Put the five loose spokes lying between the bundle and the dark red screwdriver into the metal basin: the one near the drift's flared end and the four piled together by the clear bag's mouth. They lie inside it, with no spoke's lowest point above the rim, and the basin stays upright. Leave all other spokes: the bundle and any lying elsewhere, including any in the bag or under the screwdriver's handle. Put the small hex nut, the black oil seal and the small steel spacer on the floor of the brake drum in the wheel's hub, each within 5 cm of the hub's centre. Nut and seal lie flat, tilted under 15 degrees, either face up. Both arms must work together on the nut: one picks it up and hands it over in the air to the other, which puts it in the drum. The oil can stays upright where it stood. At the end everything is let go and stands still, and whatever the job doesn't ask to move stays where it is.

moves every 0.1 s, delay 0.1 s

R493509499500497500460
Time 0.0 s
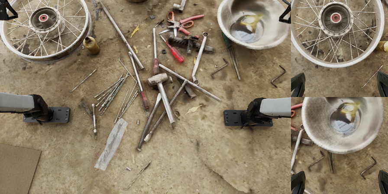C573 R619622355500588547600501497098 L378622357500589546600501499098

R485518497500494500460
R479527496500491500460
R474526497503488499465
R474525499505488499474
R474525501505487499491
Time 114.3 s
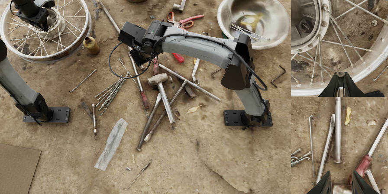C573 R491672348484592536585495552029 L388663375500600496593499463009

R462505502504502510500 L469497532505505500500
R466506502503502509500 L473498528505505501500
R470506503503502509500 L477498524505505501500
R473504504503502509500 L481497521504504501500
R479500504503502508500 L485494517505503501500
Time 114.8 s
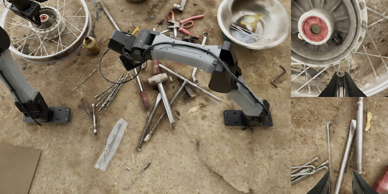C573 R480677345478591536585499552029 L377666386500600496591498460009

R481499505503502508500 L488495514505502501500
R482498505503501507500 L490496510504502501500
R483499505503501507500 L491497511505501501500
R484501505503501506500 L491497511505501501500
R485501505502501506500 L490497512505501501500
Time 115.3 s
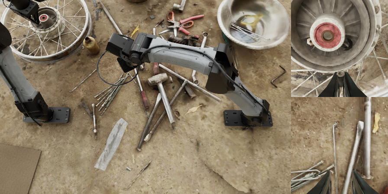C573 R477679345476590537586501552029 L374668388500600496590498457009

R485501505502501506500 L490497513506501502500
R485501505502501506500 L490498514506500502500
R485498504502501506500 L492496513506500502500
R486496504503501506500 L493494512507500501500
R487495504503501506500 L494492512507500501500
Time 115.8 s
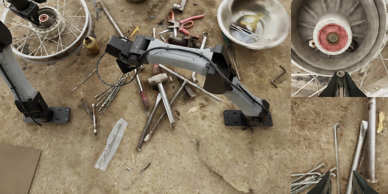C573 R476681345476590537586502551029 L372671389500600494590497457009

R489494505502501506500 L495490511507500501500
R490495505502501505500 L495490510507500501500
R491495505502501505500 L496490510507500501500
R492495505502501504500 L496491509506500501500
R494496504502501503500 L497491507505500501500
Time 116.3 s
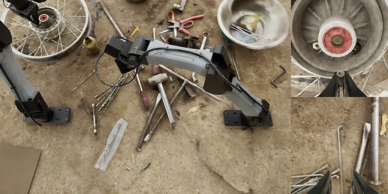C573 R474680345474589537586504551029 L371671391500600496590499456009

R497498503 L499492504504500501500
R499500502 L500494501
L500495499
R502501501 L500495498
R502501501 L500495498
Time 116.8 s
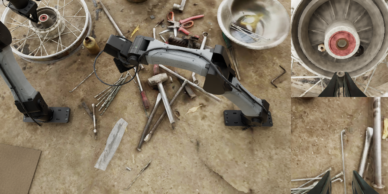C573 R472679345471588538586506551029 L370670392500600499590500456009

R502501501 L500496498
L501499498
L501501498
L501502498
L501502498
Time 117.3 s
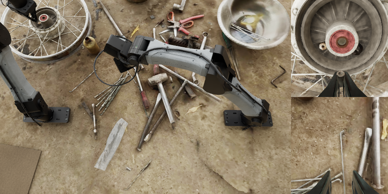C573 R472679346472588539586505551029 L370668392499600501590501456009

hold
hold
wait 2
R501509501499499499500 L501502501
R501517503499499498500 L502505501
R500525504498498497500 L503508501
